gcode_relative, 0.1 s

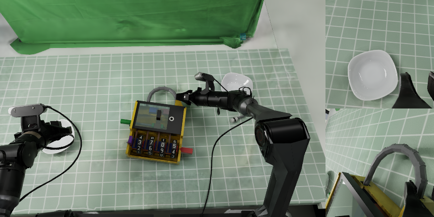R 442 -75 54, 35 77 -53, 33 -64 -70, 27. L 264 326 197, 64 8 -77, 12 -99 0, 26. Camera -1 -1 860, 44 0 -90, 0 -100 0

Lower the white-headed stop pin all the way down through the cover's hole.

T1 G91 G1 X0.3 Y0.9 Z-0.2 A0.0 B0.0 C0.0 S27.2
T2 G91 G1 X0.0 Y0.0 Z0.0 A0.0 B0.0 C0.0 S27.4
